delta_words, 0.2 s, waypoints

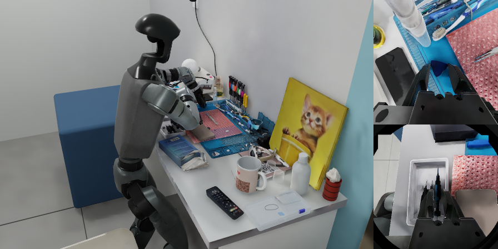R -51 710 1294, -35 82 45, 89 15 43, 14. L 86 719 1492, 50 87 -1, -11 6 -99, 36. Camera 739, 0 49 87, 100 0 0

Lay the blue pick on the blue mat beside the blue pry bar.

R right 0 close 14 L tipaway 0 close 9
